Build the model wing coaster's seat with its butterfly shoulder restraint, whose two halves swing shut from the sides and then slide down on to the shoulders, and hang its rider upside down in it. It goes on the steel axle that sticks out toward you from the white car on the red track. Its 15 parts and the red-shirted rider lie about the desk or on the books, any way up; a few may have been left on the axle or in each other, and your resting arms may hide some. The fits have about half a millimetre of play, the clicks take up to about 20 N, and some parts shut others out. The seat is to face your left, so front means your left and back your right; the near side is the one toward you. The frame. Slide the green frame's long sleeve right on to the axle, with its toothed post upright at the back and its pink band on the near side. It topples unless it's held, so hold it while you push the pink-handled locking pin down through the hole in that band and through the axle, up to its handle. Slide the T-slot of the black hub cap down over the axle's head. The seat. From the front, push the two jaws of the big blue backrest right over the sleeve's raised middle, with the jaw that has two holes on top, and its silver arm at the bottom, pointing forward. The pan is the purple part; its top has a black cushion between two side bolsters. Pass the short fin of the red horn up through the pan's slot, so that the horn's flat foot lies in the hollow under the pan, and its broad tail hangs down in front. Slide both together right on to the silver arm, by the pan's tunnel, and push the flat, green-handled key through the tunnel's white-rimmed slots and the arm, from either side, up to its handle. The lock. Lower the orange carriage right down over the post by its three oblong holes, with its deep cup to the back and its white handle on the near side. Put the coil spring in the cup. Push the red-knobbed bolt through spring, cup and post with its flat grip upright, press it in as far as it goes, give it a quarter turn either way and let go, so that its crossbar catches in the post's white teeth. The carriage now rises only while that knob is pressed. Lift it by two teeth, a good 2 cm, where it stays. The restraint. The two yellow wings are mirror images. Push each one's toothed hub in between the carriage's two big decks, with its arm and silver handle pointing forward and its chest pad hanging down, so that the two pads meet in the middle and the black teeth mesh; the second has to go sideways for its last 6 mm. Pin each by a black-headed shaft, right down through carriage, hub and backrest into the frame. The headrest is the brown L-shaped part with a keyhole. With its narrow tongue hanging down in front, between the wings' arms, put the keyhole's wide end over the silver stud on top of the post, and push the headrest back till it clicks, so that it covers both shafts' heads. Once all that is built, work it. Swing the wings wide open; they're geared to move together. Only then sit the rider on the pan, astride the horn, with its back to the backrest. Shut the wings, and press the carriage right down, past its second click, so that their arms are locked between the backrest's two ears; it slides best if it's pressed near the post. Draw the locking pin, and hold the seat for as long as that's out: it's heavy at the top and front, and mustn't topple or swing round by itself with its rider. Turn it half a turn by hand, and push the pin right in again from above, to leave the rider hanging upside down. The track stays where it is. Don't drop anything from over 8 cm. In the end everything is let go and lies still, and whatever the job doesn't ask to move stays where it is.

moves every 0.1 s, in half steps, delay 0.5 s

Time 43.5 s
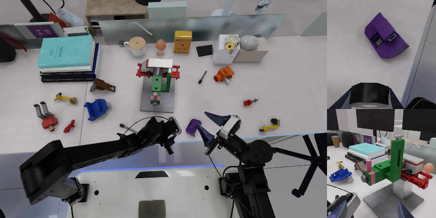C567 R534640294425499566566503575054 L514690295564567537545506411036

L444502501496498530490
L444500501495498528490
L430496504492498532490
L444496503495498526490
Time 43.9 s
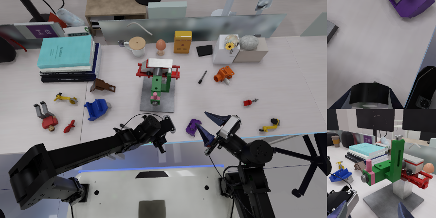C567 R534640294425499566566503575054 L498691296540585534544515412036

L440498503495498528490
L430496502490498534490
L440496503493498528490
L434500503490498530490
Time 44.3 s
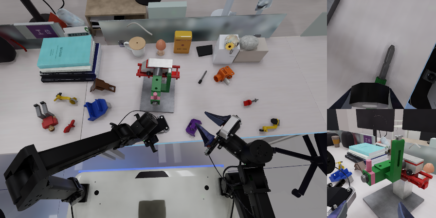C567 R534640294425499566566503575054 L489691296526592531543517411036

L426500502486498533490
L440500501489498527490
L434500503487496527490
L426500504482496531490
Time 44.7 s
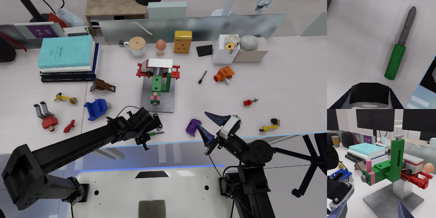C567 R534640294425499566566503575054 L476691296509596526542520412036

L440498501485498525490
L434498499483498527490
L426498502478496529490
L440500501483496523490
